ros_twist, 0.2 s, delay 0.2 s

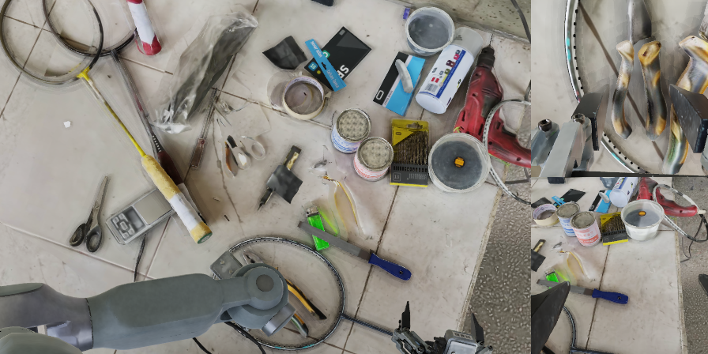R 294 -196 243, 80 15 -58, 16 -99 -3, 101. L 209 77 17, 0 0 -100, 90 -44 0, 48. Camera 110 28 1452, 23 8 -97, 34 -94 0

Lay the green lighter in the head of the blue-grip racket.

right_twist: {linear: {x: 0.009, y: 0.006, z: -0.020}, angular: {x: -0.04, y: 0.04, z: 0.16}}
right_gripper: {position: 0.101}
left_twist: {linear: {x: -0.003, y: 0.000, z: 0.049}, angular: {x: 0.00, y: 0.00, z: 0.00}}
left_gripper: {position: 0.057}
